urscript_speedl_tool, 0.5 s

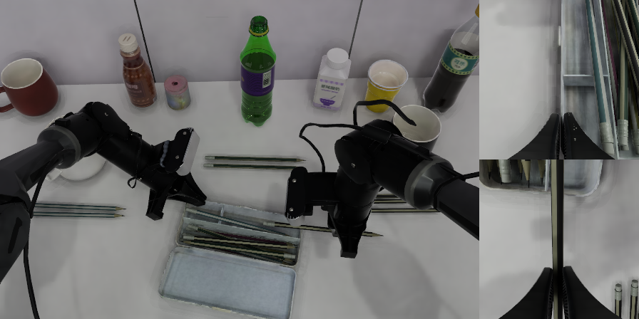R 148 651 295, 1 100 -1, 13 1 99, 6. L -81 684 367, 65 75 -15, -20 -2 -98, 2. Camera 713, -1 84 55, 100 1 0

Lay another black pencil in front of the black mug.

speedl(in_tool([-0.132, 0.047, 0.006, 0.01, 0.01, -0.08]), a=5) # right
rq_move(254) # right
speedl(in_tool([0.000, 0.000, 0.000, 0.00, 0.00, 0.00]), a=5) # left
rq_move(255) # left
